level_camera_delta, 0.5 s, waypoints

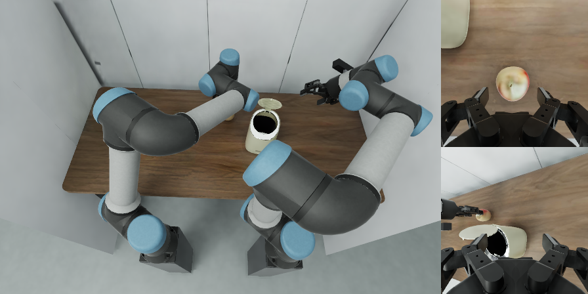R 358 740 645, -44 84 33, 87 48 -7, 85. L 44 925 754, 1 100 0, -100 1 3, 77. Camera 1010, 1 87 50, 100 -1 0

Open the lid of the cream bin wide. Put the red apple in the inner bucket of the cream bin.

R500500500 L501523496499500500460
